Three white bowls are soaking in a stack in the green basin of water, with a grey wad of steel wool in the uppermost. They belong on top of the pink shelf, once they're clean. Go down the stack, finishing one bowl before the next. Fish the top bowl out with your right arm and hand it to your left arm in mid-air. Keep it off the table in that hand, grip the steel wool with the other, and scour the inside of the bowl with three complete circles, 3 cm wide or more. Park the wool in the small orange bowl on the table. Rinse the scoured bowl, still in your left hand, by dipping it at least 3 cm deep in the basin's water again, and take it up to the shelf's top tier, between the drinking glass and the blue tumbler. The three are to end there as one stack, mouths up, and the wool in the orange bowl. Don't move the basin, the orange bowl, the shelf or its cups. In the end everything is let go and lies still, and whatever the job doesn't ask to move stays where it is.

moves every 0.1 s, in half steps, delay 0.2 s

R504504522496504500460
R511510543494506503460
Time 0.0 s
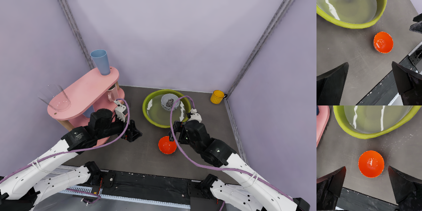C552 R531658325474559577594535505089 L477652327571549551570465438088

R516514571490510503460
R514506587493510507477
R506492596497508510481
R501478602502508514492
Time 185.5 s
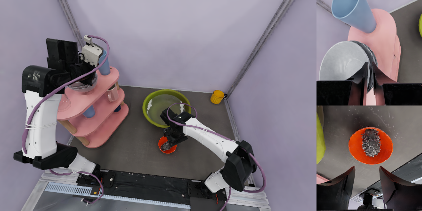C552 R521682324504599516540513409051 L430598368504548587587541474007

L501494506
L500496504
hold
hold
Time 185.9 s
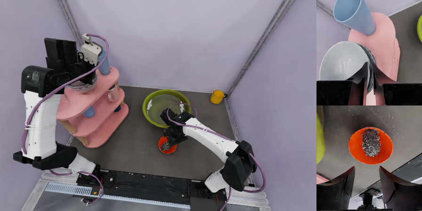C552 R521682324504599516540513409051 L431597369505546588588540474007

L498500502500500502524
L498500502500500502524
L498504502498500502521
L498516496492498503500
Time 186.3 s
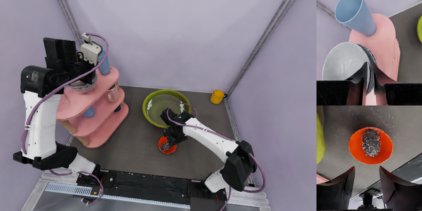C552 R521682324504599516540513409051 L431596369506545589588541474018

L497524494490498503500
L497526494488498503500
L500526496488500501500
L501514492494500503500
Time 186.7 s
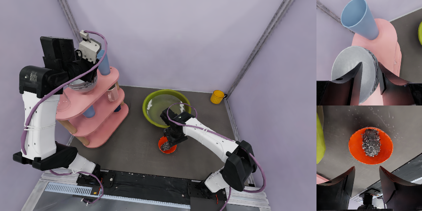C552 R521682324504599516540513409051 L430593370505542591588541476029

L501498492500500504500
L501478490509500505500
L501464488515502506500
L516460464517506504500
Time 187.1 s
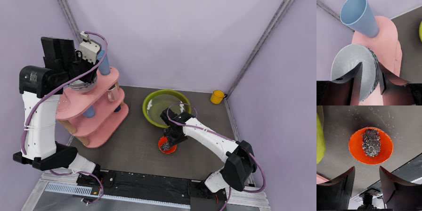C552 R521682324504599516540513409051 L430594369504543590588542476029

L530456446518508502500
L528460447516508500500
L523468449514506498500
L518484460508502497500
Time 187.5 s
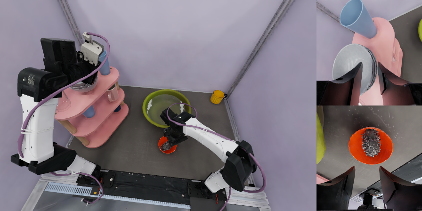C552 R521682324504599516540513409051 L433591365506540592585546474029

L523496467
L525500471502502498500
L515502474
L507504475498498498500
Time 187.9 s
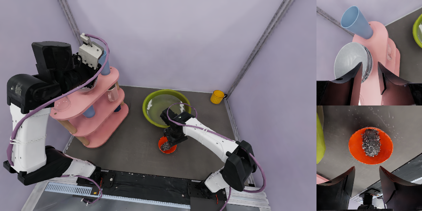C552 R521682324504599516540513409051 L437588359510535593584547473029

L505504475498500496500
L505504475
L507500475
L507498473
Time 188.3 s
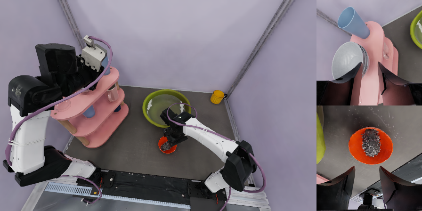C552 R521682324504599516540513409051 L440588356510536593583548472029

L503496475
L498496480
L494494485
L493492487503500494500
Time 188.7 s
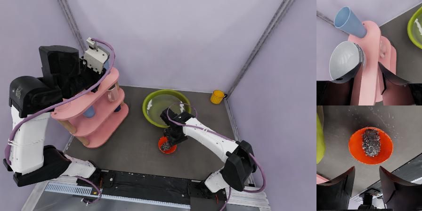C552 R521682324504599516540513409051 L442589354511537592583548471029

L494492487
L495494489
L501498492
L504504500
